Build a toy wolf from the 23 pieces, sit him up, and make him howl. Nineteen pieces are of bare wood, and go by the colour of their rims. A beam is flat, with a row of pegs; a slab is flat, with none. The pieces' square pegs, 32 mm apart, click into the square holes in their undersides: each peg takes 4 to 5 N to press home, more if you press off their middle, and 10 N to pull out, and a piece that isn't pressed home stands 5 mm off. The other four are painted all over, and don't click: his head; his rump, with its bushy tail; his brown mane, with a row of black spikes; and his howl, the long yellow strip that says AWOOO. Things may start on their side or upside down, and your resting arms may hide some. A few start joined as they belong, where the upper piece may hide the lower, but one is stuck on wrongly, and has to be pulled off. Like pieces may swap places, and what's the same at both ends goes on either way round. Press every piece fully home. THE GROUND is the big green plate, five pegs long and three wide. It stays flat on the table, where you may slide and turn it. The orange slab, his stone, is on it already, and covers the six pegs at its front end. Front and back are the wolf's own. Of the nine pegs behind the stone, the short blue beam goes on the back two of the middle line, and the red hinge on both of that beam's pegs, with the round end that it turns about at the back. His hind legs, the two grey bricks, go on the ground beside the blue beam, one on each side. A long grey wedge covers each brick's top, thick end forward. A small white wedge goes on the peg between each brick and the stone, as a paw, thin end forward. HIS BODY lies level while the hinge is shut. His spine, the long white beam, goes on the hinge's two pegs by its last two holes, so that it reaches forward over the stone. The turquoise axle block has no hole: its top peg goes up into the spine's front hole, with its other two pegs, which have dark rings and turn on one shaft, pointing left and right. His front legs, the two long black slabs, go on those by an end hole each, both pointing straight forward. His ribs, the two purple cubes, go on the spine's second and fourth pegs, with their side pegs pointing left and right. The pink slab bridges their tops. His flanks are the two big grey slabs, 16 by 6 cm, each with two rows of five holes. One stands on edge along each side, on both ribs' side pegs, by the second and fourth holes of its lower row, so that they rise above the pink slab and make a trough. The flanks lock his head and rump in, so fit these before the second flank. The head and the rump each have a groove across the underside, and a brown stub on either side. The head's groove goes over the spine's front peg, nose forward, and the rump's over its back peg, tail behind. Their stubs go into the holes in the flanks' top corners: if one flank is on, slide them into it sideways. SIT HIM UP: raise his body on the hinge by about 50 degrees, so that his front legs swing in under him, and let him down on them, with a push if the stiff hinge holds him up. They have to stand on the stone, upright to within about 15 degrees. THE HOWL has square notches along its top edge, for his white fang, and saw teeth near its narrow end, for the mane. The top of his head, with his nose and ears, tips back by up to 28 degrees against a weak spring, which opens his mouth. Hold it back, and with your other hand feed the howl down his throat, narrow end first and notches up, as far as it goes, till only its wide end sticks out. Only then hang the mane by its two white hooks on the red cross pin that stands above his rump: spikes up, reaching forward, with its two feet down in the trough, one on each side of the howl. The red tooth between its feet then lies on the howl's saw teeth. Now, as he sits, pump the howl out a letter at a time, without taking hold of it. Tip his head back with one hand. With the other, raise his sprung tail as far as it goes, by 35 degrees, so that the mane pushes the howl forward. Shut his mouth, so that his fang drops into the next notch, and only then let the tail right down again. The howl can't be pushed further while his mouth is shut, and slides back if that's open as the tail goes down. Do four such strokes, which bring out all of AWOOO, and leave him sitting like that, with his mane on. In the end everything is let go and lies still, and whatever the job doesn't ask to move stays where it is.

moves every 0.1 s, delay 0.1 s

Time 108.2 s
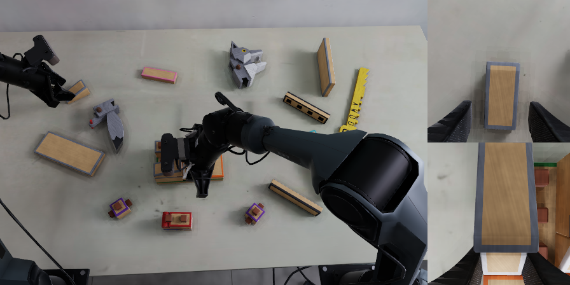C564 R487675310470595497492501600031 L405674367540587530559501419051

R498498501
R498498501
R498498501
R498498501
R498498501
R499498501
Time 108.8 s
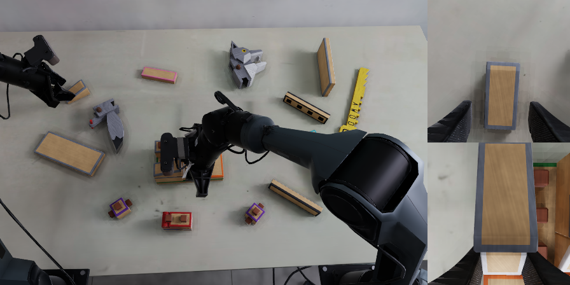C564 R487675310470595496492502600031 L405674367540587530559501419051

R499498501
R499498501
R499498501
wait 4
R500499501500500500514
R500499501500500500509
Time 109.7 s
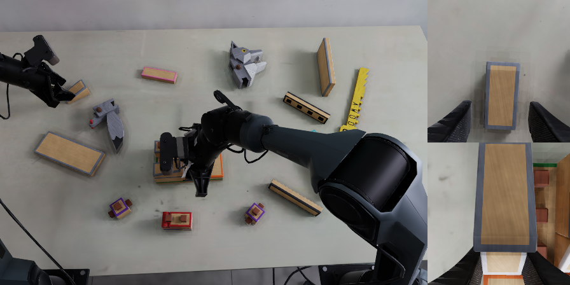C564 R487674310470595496492502600031 L405674367540587530559501419051

R500499501500500500506
hold
hold
R502501499
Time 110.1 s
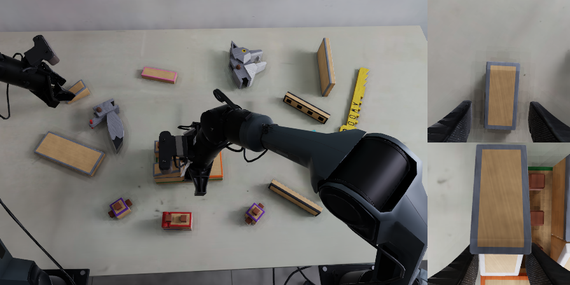C564 R486674310469595496492501600039 L405674367540587530559501419051

R505494500
R508487501
R509481501
R510476501
R508482503
R506489503
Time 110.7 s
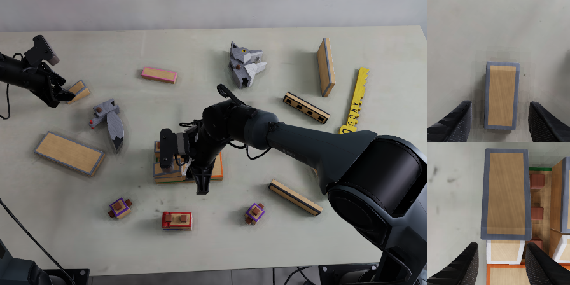C564 R487669310469595495491502600039 L405674367540587530559501419051

R505495503
R504496503
R504496503
R504496502
R504496503
R504496503
R504496503
R504496503
R504496502
R503497502
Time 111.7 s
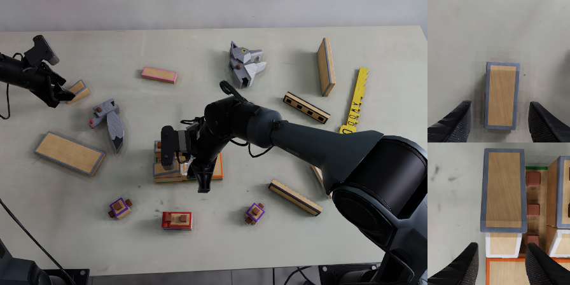C564 R488668310469595496492502600039 L405674367540587530559501419051

R502498501
hold
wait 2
R505487498500500498500
R508474496501499496500
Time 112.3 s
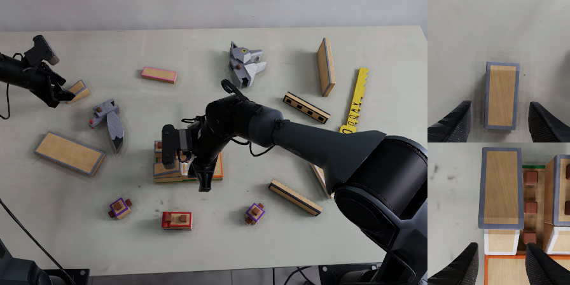C564 R489667310470595496492502600039 L405674367540587530559501419051

R506479495502499490490
R502490494503499485490
R499501494504499482477
R498507494505500481481
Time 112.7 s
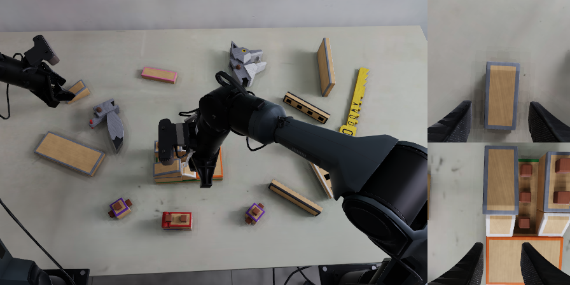C564 R490660310480598499492499600026 L405674367540587530559501419051

R499509497507501481479
R498508500509502482486
R498510501508502487500
R498512500506502492500
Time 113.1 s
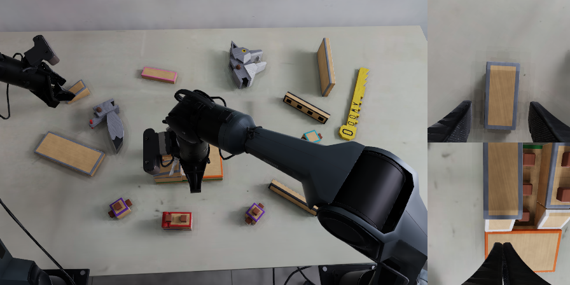C564 R489661310499600507492492599000 L405674367540587530559501419051

R498513500503501495500
R498513500502500496500
R497513499502500497500
R496513499503500497500
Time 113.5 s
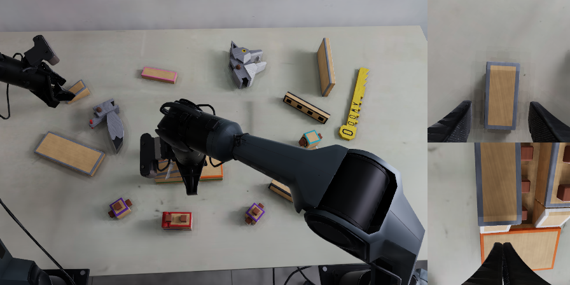C564 R490664311505599512493489599000 L405674367540587530559501419051

R496511498
R497509498
R497506498
R497506498
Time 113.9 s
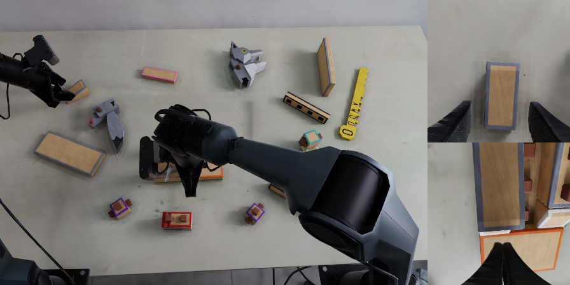C564 R490665311508599513494487599000 L405674367540587530559501419051

R496506498
R496506498
R496506498
R496506498
R496505498
R497504499
R497503499
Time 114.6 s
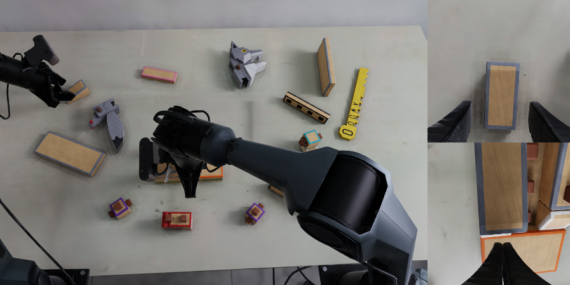C564 R490666310508599513494487599000 L405674367540587530559501419051

R497503499
R497503499
R497503499
R497503499
R498503499
R499502500
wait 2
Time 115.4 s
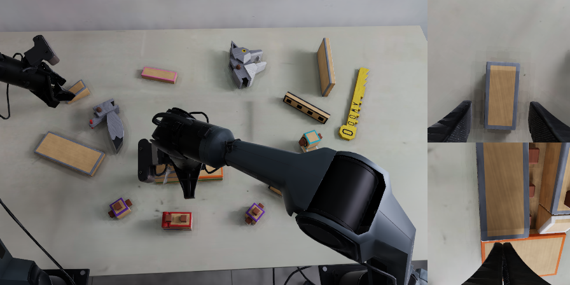C564 R489667310508599514493487599000 L405674367540587530559501419051

hold
R500503500
R500505500
R500507500
R500508500
R501508500
R502509499
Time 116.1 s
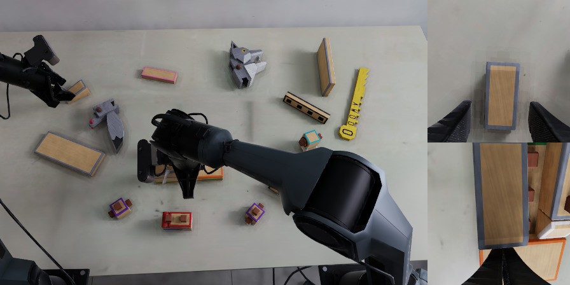C564 R488668311507599514493486599000 L405674367540587530559501419051

R503509498
R504511497
R504510497
R504511496498500498500
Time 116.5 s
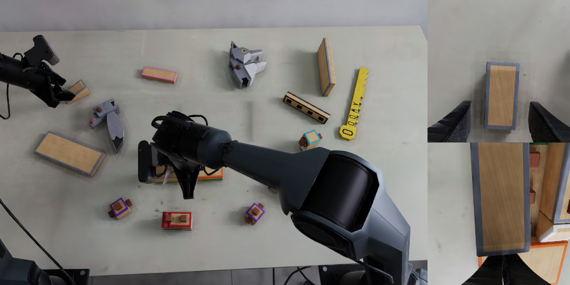C564 R488669311507599515493486599000 L405674367540587530559501419051

R505513495497500498500
R505513495497500497500
R506515494497500497500
R507517493496500496500
R508517493496500496500
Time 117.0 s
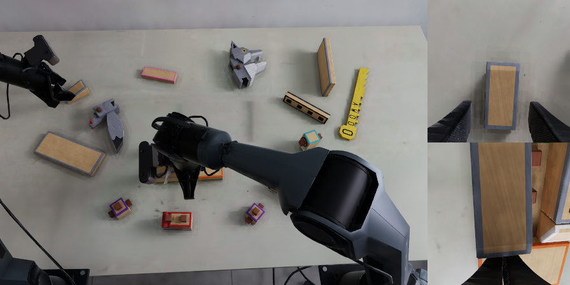C564 R489670311508599515493486599000 L405674367540587530559501419051

R508518492496500496500
R509520492496500496500
R509520492496500496500
R508520492495500496500
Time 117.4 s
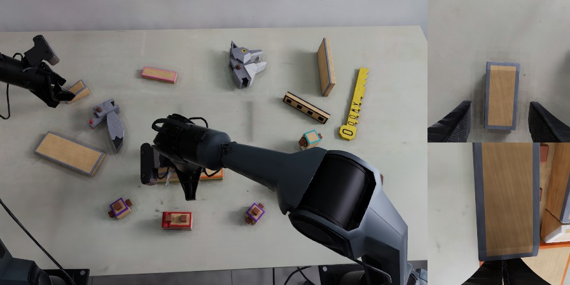C564 R490671311510599514492486599000 L405674367540587530559501419051

R508521491495500496500
R508521491495500496500
R509524491495500496500
R510526490495500495500
R510527490494501495500
R510529489494501495500
R511531488494500494500
R500500500500500500500
hold
R502504498
R501504498
R501490500
R500477502
R500479501
R501485500
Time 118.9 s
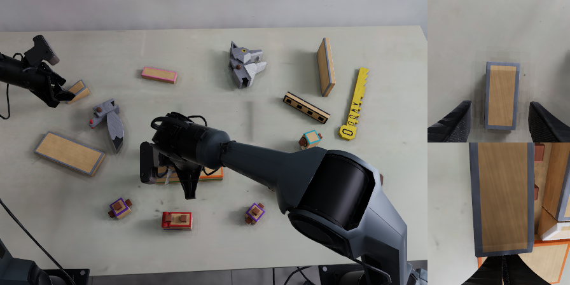C564 R489669312510598515492486599000 L405674367540587530559501419051

R503492498
R503494498
R502495498
R502495498
R502495498
R502495498
R502495498
R502495498
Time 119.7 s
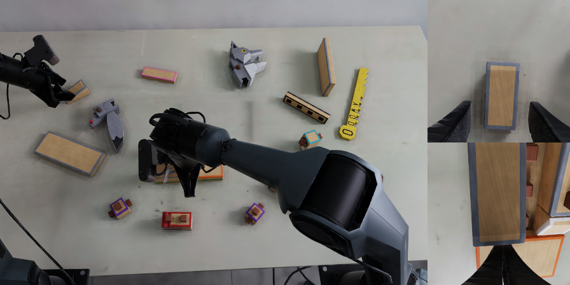C564 R489668311511598515491486599000 L405674367540587530559501419051

R501496499
R501498500
hold
hold
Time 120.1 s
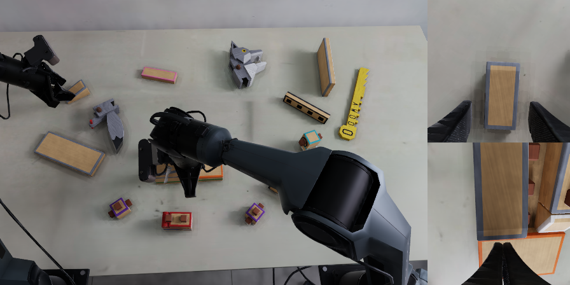C564 R489667311511598514491487599000 L405674367540587530559501419051

R499487501505501506500 L504507503499501500500
R497475502510501512500 L509514505499502500500
R496465502510501513514 L510515506
R495461504509500511508 L508513505
R497461503507500508500 L504509506501502500500
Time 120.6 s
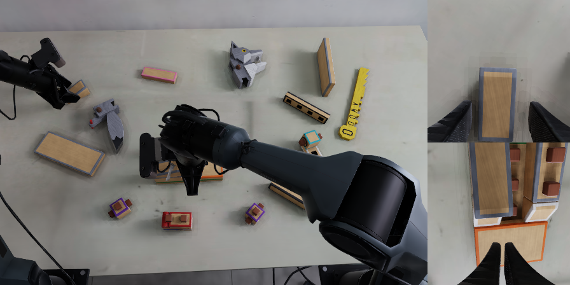C564 R489658311500598521494479598006 L407677367540587528558500418051

R506463506507503507510 L503507506
R514464510507505506510 L503506506
R519466512507507506506 L503506505
R529474516506510505515 L502504504
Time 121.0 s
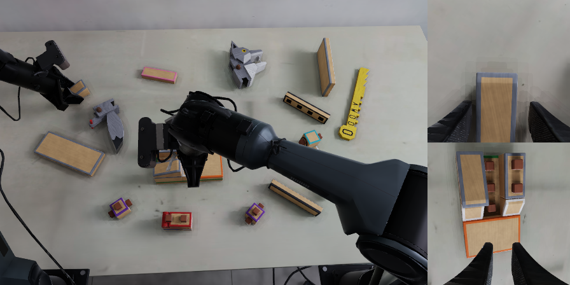C564 R490644313491595528498471596016 L408680368541587528556500417051

R536481519506512504515 L501502504
R537486520506512504508 L500501503
R537489520507513506515 L500501503500500500460
R538490520507513507514 L500501503500500500460
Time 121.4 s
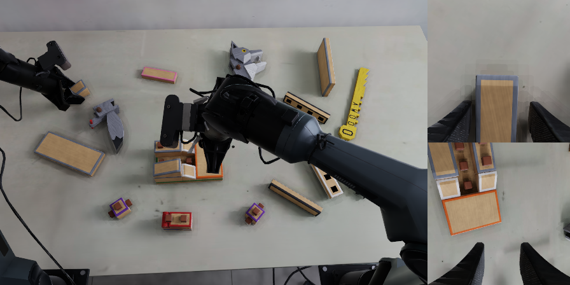C564 R501636318490593535512466593033 L409680368541587528556500417043

R537492519507513507507 L501502503500500500464
R539494517507513506512 L500502502500501500470
R540496516508514506511 L500502502500501500470
R540497514508514506506 L500502502500500500470
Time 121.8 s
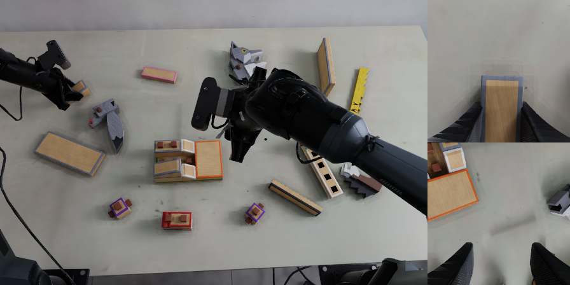C564 R514633323489590542528462588049 L409680369541587528556501417031

R541499512508514506500
R542500510508513506500
R541501509507513506500
R541503508508513506500
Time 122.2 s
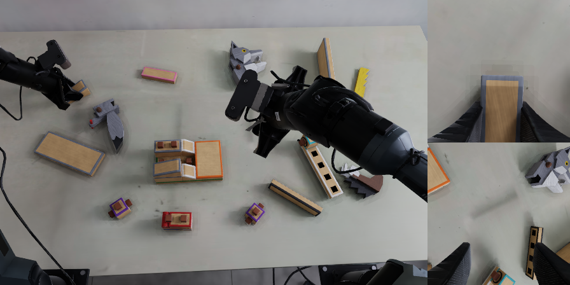C564 R530633326492586551545457578052 L409680369541587528556501417031

R541504507509513506500
R539505506508513506500
R539507506508513506500
R540508505509513506500
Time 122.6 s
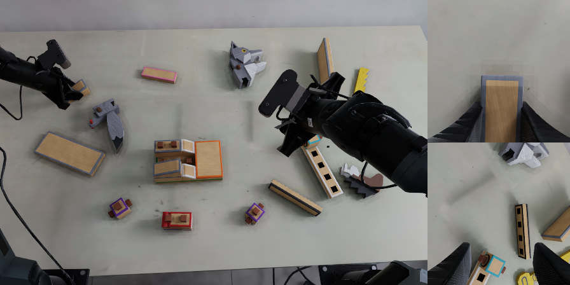C564 R542634327495581558558455568052 L409680369541587529556501417031

R538509504509512506500
R537511502509512506500
R538513501509511506500
R536514501509511506500
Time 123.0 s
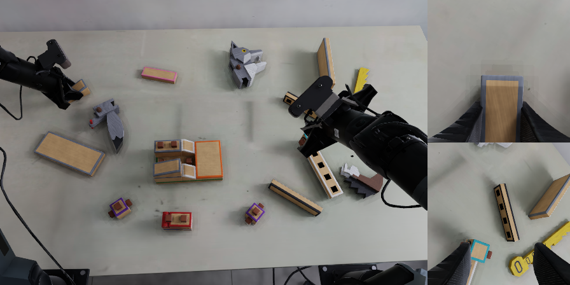C564 R556637327500576565570454554052 L408680369541587529556501417031

R534519499508510508500
R531523497508509509500
R528525495507508510500
R518530491504506513500
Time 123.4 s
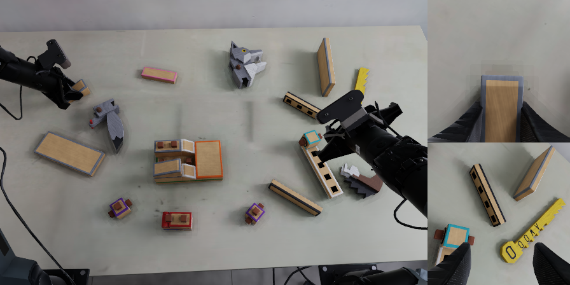C564 R568644326504571571580456540052 L408680369541587529556501417031

R510535487501503516500
R503532487500501515500
R495534483497500518500
R490535479495500521500
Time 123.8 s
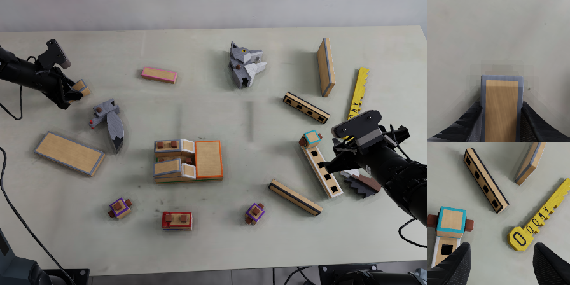C564 R574653322498569572588467534052 L408680369541587529556501417031

R488527483495499516500
R484523482495498516500
R483521482495499516500
R483521482494499516500
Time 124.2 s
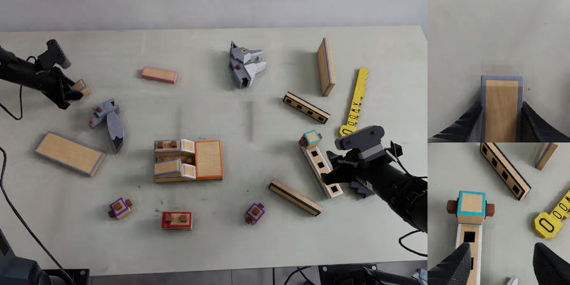C564 R572660317487570570593483534052 L408680369541587529556501417031

R485520490495499512500
R487518497497499509500
R489516501498499506500
R490513502499500505500
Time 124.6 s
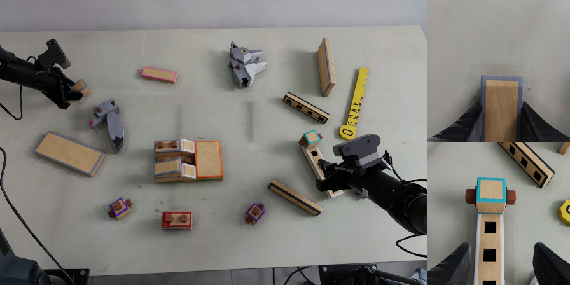C564 R569666315479572567594495534052 L408680369541587529556501417031

R491511502499500504500
R490510501500499504500
R490510501500498503500
R490510501499498503500
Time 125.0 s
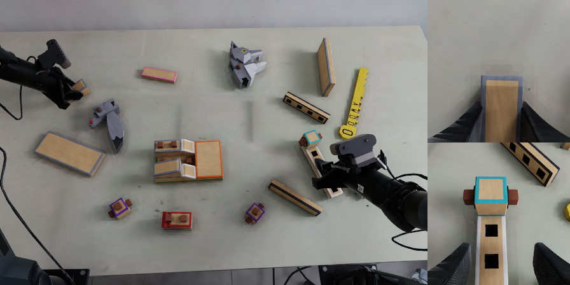C564 R567669317478571567594498533052 L408680369541587529556501417031

R491509500499499503500
R493506499499499503500
R494503499
R494502499
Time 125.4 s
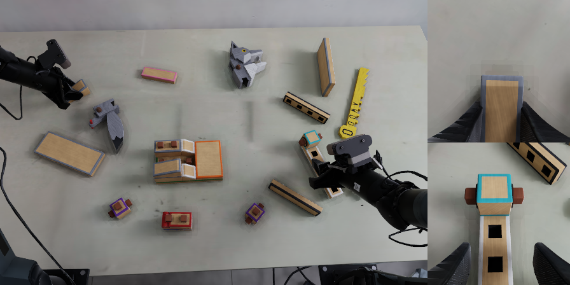C564 R567670317478572566594499533052 L408680369541587529556501417031

R495502499
R495502498
R494502499
R495502499
R495502499
R495502499
R495502499
R495502499
R495502499
R495502499
R495502499
R495502499
R496501499
R497501498
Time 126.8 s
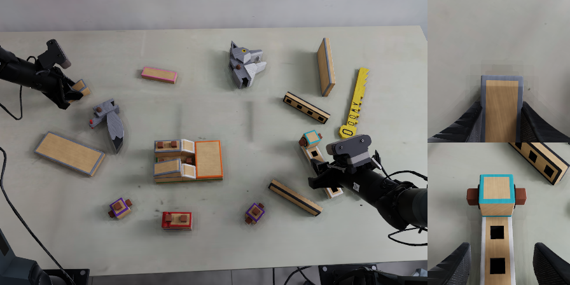C564 R566671317476571566594500534052 L408680369541587529556501417031

R497501498
R498501498
R498501498
R498501498
R498501498
R498501498
R498501498
R498501498
R498502498
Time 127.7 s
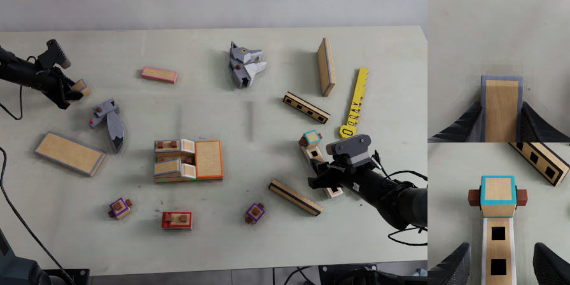C564 R566671317476571566594500534052 L408680369541587529556501417031

R499502498
R499502498
R499501498
R499501498
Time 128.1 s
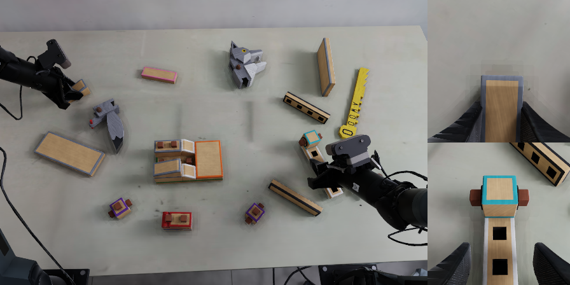C564 R566671317476571566594500534052 L408680369541587529556501417031

R499501498 L503477499
R500501499 L505455499501501500490
L518453495501504500490
L528453495503506501490
R500501499 L534459496504507501490
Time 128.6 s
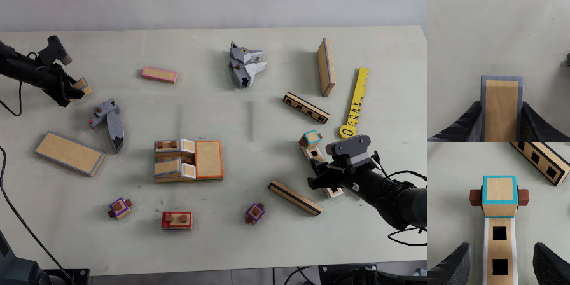C564 R566671317476571566594500534052 L413674368542587526554498416031

R500501499 L538469491503507501490
L538473488502507500490
L537474487502507500490
L536474487503507500490
